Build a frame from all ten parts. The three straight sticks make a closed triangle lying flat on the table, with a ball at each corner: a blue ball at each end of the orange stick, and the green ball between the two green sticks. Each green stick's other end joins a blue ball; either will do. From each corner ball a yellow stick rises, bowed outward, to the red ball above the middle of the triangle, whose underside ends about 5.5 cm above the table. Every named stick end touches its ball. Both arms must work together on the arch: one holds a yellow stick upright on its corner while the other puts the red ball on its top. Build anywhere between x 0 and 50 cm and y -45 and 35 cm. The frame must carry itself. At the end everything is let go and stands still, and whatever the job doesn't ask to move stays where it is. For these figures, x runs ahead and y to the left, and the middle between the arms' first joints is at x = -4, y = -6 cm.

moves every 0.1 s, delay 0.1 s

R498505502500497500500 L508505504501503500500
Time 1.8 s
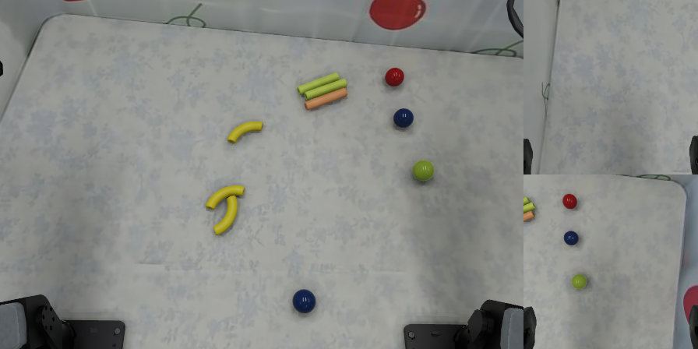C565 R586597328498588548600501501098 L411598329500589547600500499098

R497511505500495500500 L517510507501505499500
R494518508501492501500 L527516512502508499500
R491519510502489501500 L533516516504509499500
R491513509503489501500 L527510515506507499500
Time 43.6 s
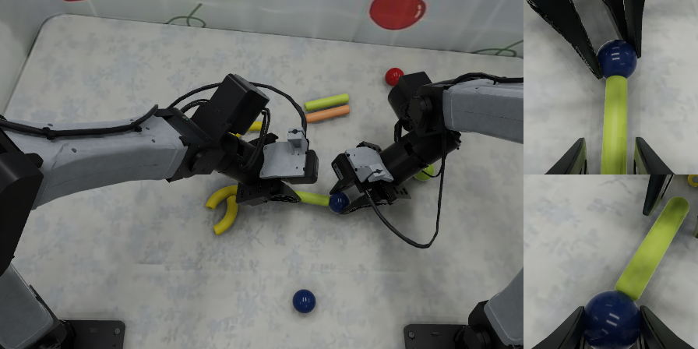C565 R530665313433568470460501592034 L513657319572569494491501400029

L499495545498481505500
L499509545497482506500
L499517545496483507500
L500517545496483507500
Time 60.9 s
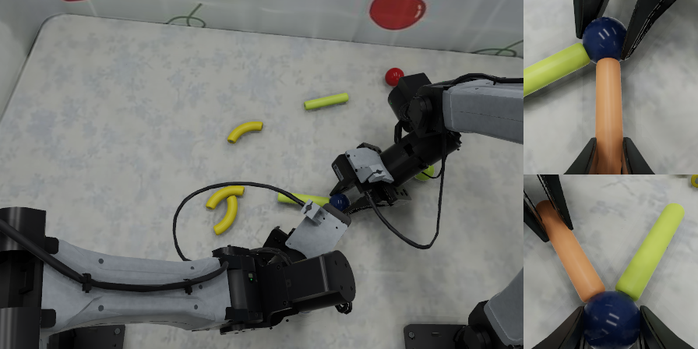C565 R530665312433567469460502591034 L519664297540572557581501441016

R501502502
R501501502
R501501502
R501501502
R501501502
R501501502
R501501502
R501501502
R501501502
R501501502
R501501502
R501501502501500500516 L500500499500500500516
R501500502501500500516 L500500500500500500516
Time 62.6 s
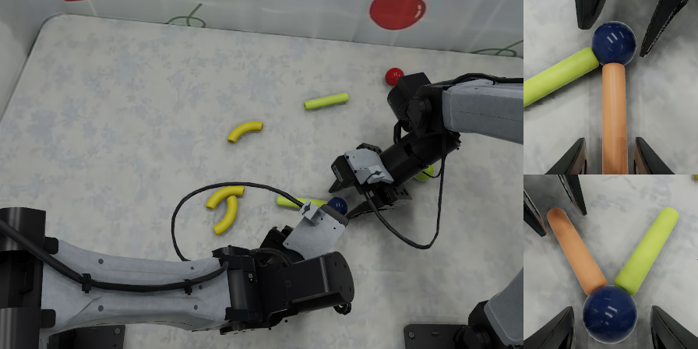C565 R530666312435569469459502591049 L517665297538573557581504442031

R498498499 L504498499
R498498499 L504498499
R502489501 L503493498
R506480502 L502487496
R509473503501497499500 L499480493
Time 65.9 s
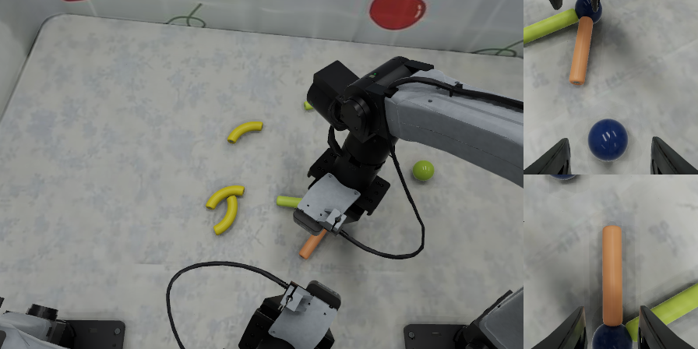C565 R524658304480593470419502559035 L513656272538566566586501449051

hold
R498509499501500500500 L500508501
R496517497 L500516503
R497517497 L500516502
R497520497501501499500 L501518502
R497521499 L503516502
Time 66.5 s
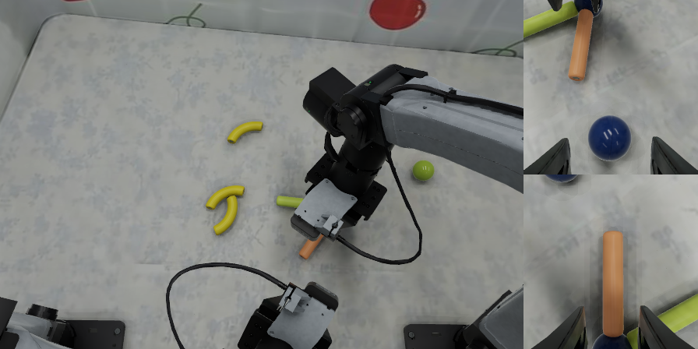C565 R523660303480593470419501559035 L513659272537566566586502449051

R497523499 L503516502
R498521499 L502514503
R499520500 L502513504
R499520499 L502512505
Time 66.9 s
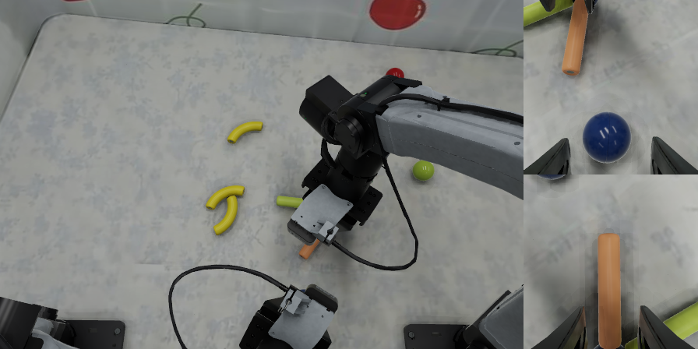C565 R522662303480594472419500559035 L513662272538565566586502449051

R500522497 L502513505
R501521497 L502511504
R501521497 L502511504
R501520498 L502511504
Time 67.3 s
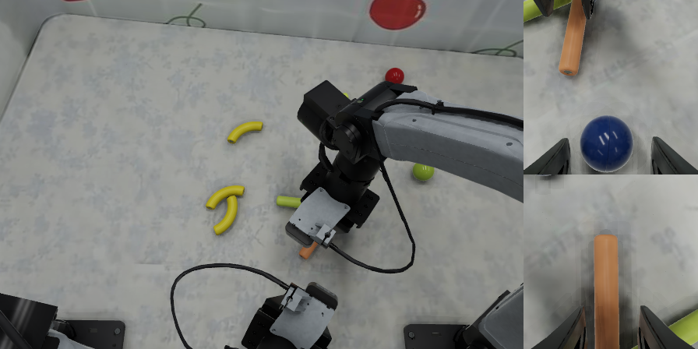C565 R522665303479594473419499559035 L514664273538565566586501449051

R501519497 L501510503
R502517497 L500509502
R502515497 L500507501
R503514497 L500506501
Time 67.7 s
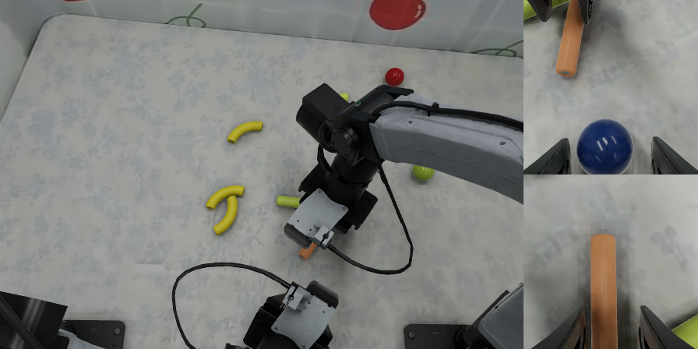C565 R521666303479594473419499559035 L515665274538565566586501449051

R503514496 L499506501
R503514496 L499507501
R502511497 L499506501
R501506499 L500505500
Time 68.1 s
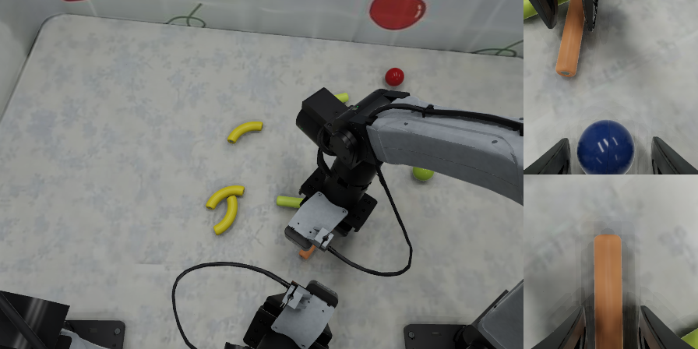C565 R522668302480594471420501559035 L514666274538565566586502449051

R500502500 L500502499
hold
hold
hold
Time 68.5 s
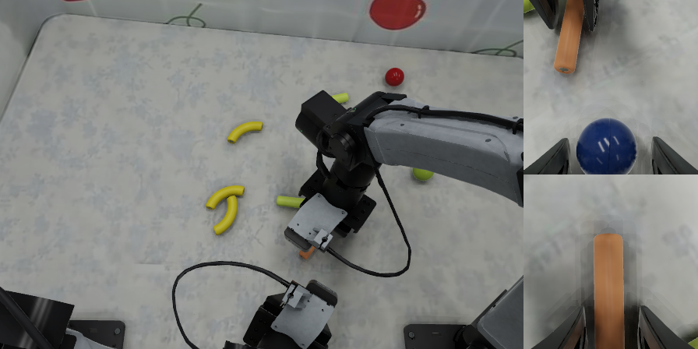C565 R522669302480594471420501559035 L514667274538566565586501449051

hold
hold
R502500497499500499473 L500499500501500500472
R504499495498500498473 L500499500501500500472
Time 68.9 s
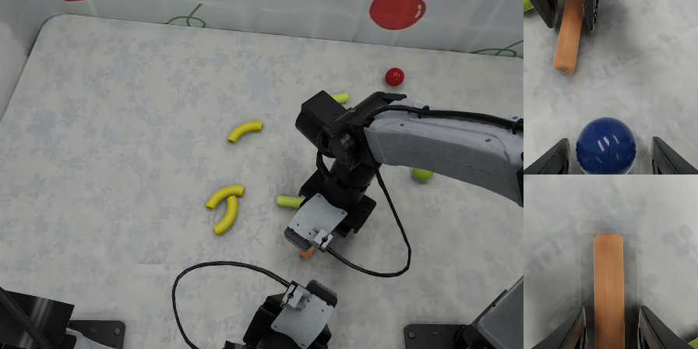C565 R522670302480594471420501559027 L514667274538566565586501448044

R501493495498499499488 L500491500500500500485
R499487497499499501492 L500482500500500500489
R498486497497499503492 L500468500501500500489
R497486499497500504492 L501453500502501498489
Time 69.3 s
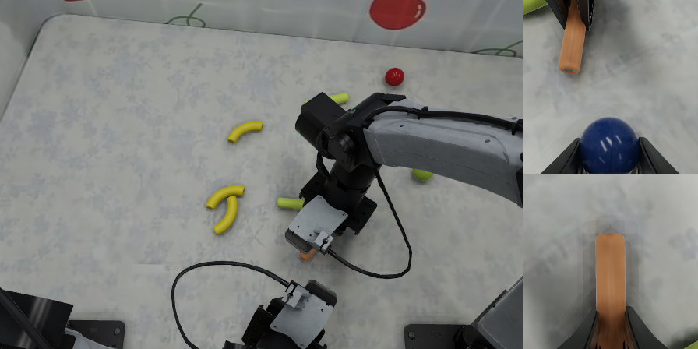C565 R523669301482594470419503559016 L513667274537566565586503448034

R496486501497500505490 L504456500501501497490
R495487501497500506490 L500454502503502496490
R495487501496500507490 L496454505505502497490
R496487501496500506490 L494455506506502497490
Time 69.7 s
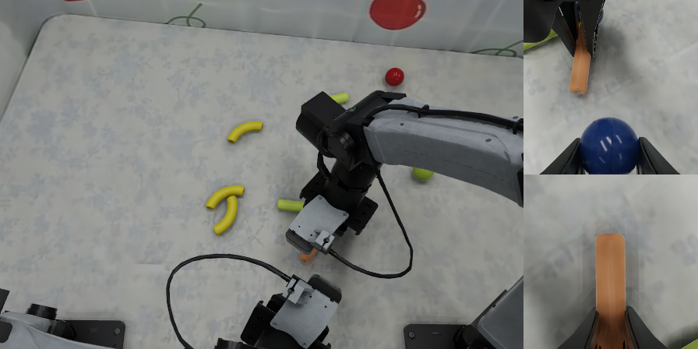C565 R523668300480592467419504559016 L513655274540565565585501447034

R496488503496501506490 L488467516510504494490
R496490505496501506490 L482483525513506492490
R497491504497501505490 L482506526513505493490
R496493503498501504490 L495513520510504492490
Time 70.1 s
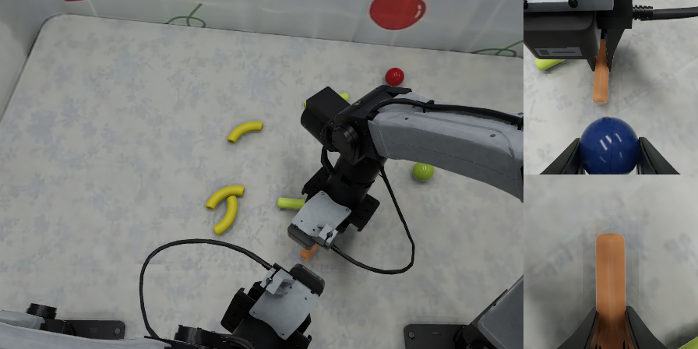C565 R523667301477591466420503560016 L505654280543559568582506443034

R496493502498500504490 L510510510507504489490
R496493502498500504490 L515500505505502489490
R496493502498500504490 L513500504504501490490
R496494502498500503490 L513500504504500491490
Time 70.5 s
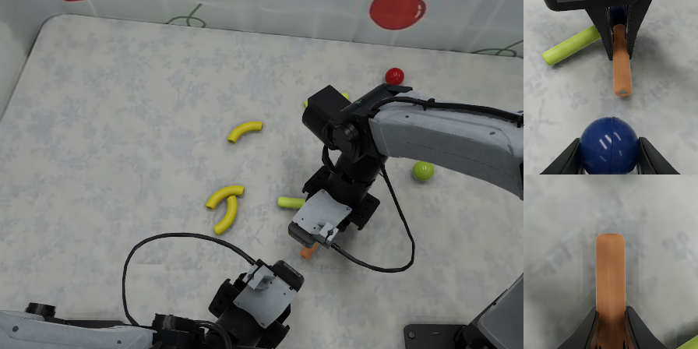C565 R522667301477591465420502560016 L505659282549554568579505439034

R497495501 L508504505504500493490
R498497500 L506505505503500494490
R500499499 L507501504503499493490
R500500499 L509498505502499493490
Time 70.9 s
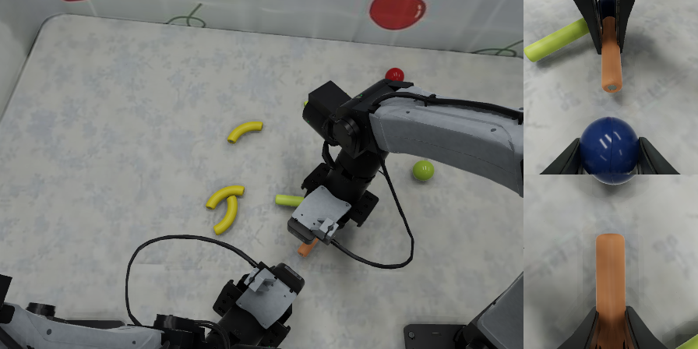C565 R522666301475590464420501560016 L506664283550552569579505439034

R501501500 L510498506502499494490
R500502500 L509497508501499495490
R501502500 L509498507501499496490
R501502500 L507498505501499496490
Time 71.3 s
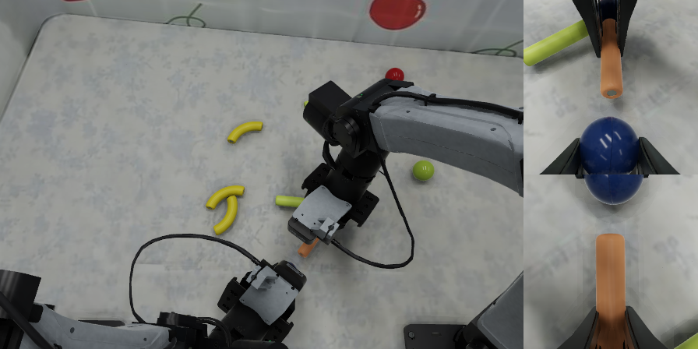C565 R522666301475590464420502560016 L507665285551550570579504439034

L507497501500500497490
L506495500500500497490
L505495500500500497490
L505495500500500497490
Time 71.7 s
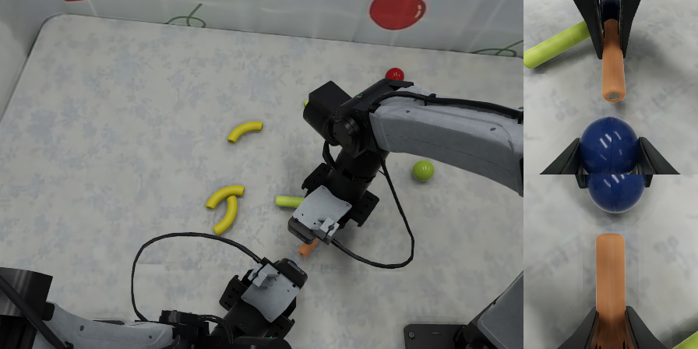C565 R522666301475590464420502560016 L508665285551550570580504440034

L505495500500500497490
L505495500500500497490
L504496500
L503497500
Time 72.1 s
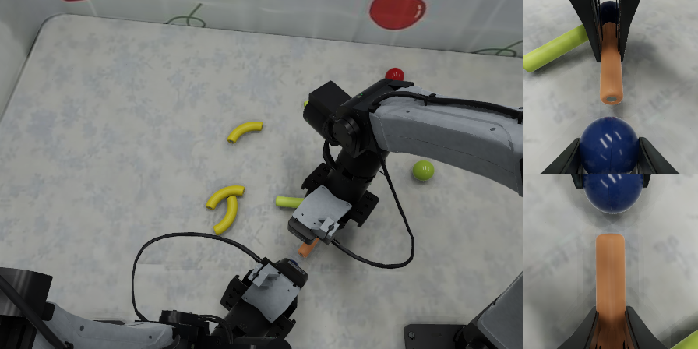C565 R522666301475590464420502560016 L508665285552549570579503439034

L502498500
L502498500
L501499501
L501499501
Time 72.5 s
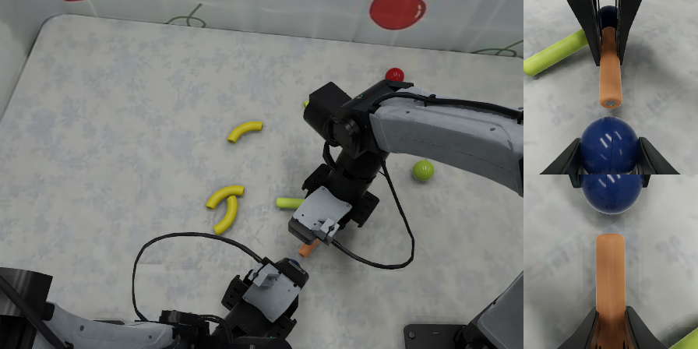C565 R522666301475590463420502560016 L509664285552548570579502439034

hold
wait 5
L501501500
L502503501
L503503502
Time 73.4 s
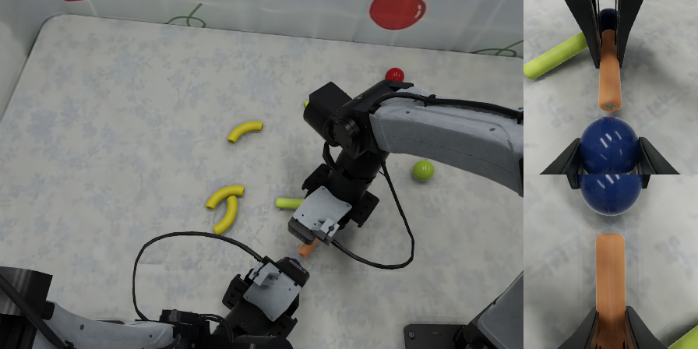C565 R522666301475590464420502560016 L509664286552548570580502440034

L503503503
L503502503
L503501502
L501502501
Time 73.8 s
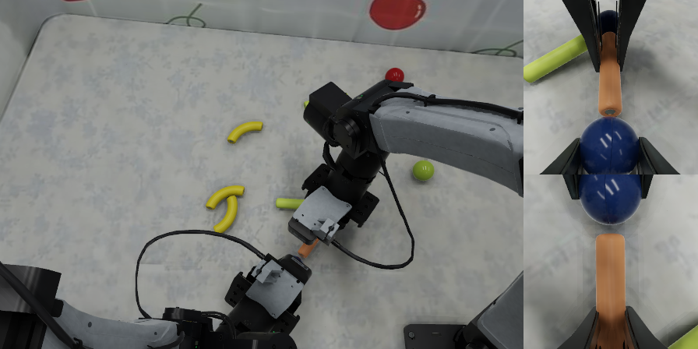C565 R522666301475590464420502560016 L510664287552548571580502440034

hold
hold
hold
hold
L501502500
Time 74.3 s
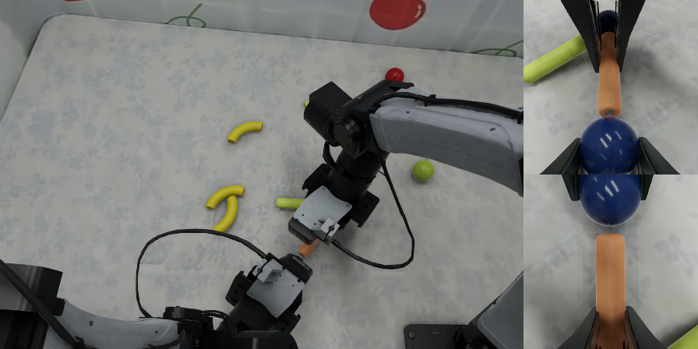C565 R522666301475590464420502560016 L510665287552548571580502440034

L501502500
L501502501
hold
hold
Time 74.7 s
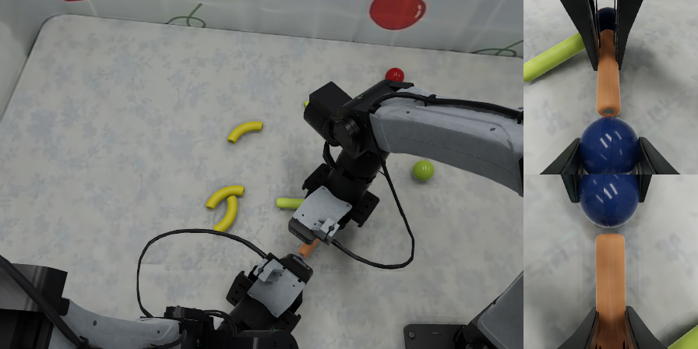C565 R522666301475590464420502560016 L510665287552548570580502439034

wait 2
L502499502
L503499504
L504499505
L504498505
R499499498 L504498504
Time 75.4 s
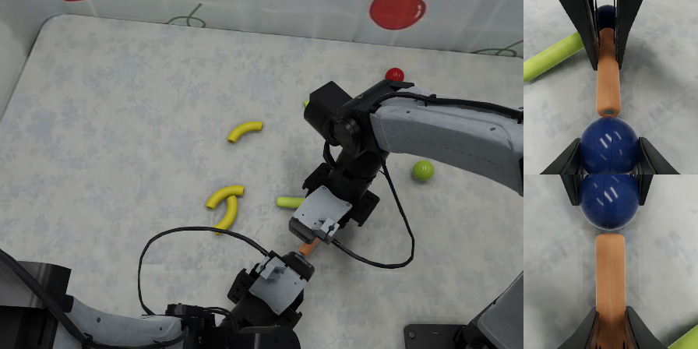C565 R522667302475590465420501560016 L511666288552549570579503439034

R499499497 L503497503
R498499497 L503497502
R498499497 L502497502
R498499497 L502497502
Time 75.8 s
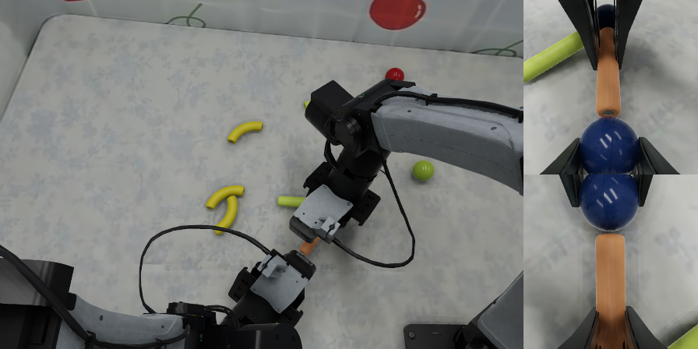C565 R522667302475590465420501560016 L511666288552549570579503439034

R498499497 L502497502
R498499497 L502497502
R499499497 L502497502
R499499497 L502497501
R499499497 L502497501
R499499498 L501498500
hold
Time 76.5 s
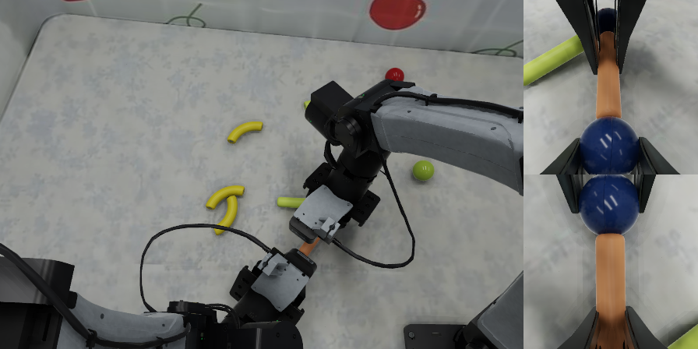C565 R522667302475590464420502560016 L511666289552549570579503439034

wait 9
R499499499500500500516 L500498500500500499516
R499499500500500500516 L499499499500500499516
R500500500500500500513 L499499499500500500512
R505502508503501499500 L494505498
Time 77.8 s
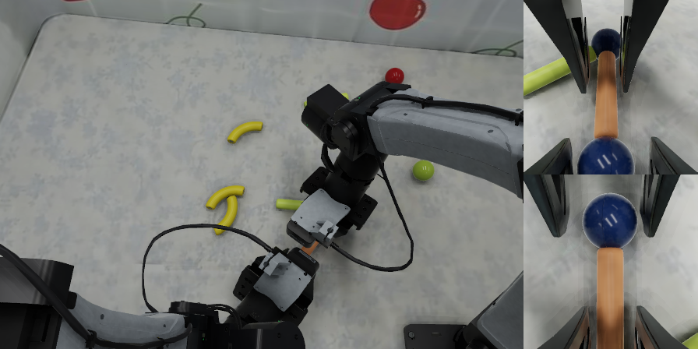C565 R521666299474588461419502559030 L513664289553546571580500440049

R507493512504501498500 L493509498499501505500
R508482513504501498500 L492510497499501505500
R511478511504507499500 L492510497498502505500
R512477510506512501500 L492510497498502505500
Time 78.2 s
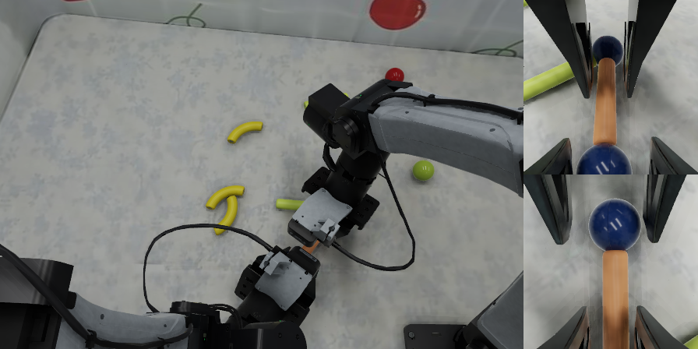C565 R521664299473588460420503560031 L513663289553545572580500441049

R515481504506519502500 L492510497498502505500
R515487499504523502500 L493509497498502504500
R511490500504526503500 L495506497499501503500
R506491504505527504500 L498502498
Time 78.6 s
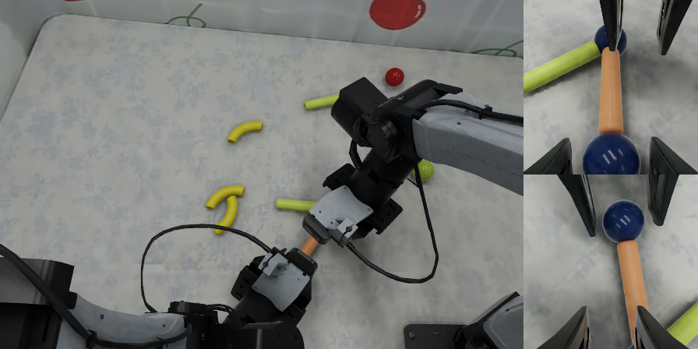C565 R527658296465588468434501575031 L511665289552548571580503440049

R504491506506528505500 L497492495
R503491507507529506500 L495483493
R501492508507529506506 L492471488
R500492509507529506506 L488465485
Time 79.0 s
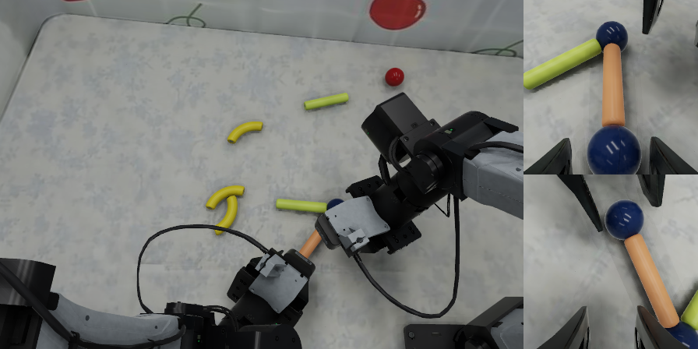C565 R530656293456588481456497590033 L510661287553549569579501439049

R498492510506529506506 L484463485501499501500
R497493510506529506500 L483462486501499503500
R497494513506523504500 L487471492502498503500
R496494513507523503500 L491482504500503506500
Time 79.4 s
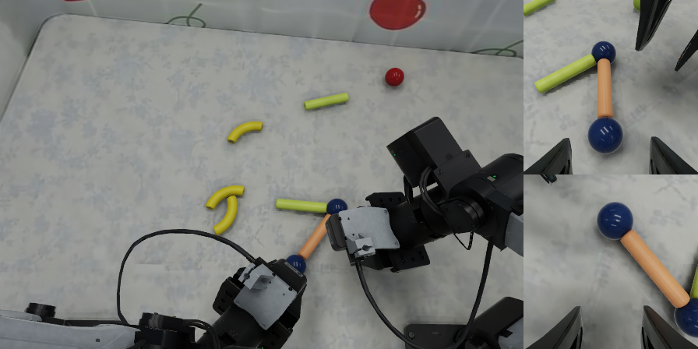C565 R531654290449585492478495597038 L507650281556549567578499437049

R497495513507525503500 L494491515499508510500
R497495511508527503508 L500496527497513511494
R497494513508529504508 L506499535497516511494
R496493517508525504500 L509503527497516510500
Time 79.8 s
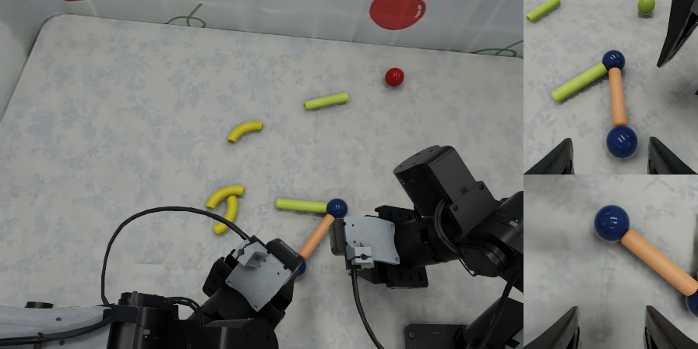C565 R531654286447584505499494600046 L504647289554556563575502434044

R496493519508525504500 L515504524497518508495
R495492519509526504500 L520501525497518505495
R494492518509524504500 L522497526498517503500
R494490518510526505506 L524497531499516502494
